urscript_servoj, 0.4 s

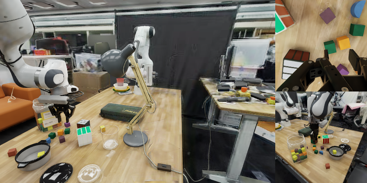R joints 12 35 10 -117 -6 151 -6, 544 229 93, -3 5 -100, -48 87 6, 42. Camera 144 -467 493, 84 46 -30, 48 -88 2
servoj([0.2070, 0.6068, 0.1751, -2.0381, -0.0992, 2.6268, -0.0979])
rq_move(134)

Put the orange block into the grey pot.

servoj([0.2505, 0.6475, 0.1354, -2.0128, 0.0244, 2.6346, 0.1903])
rq_move(115)
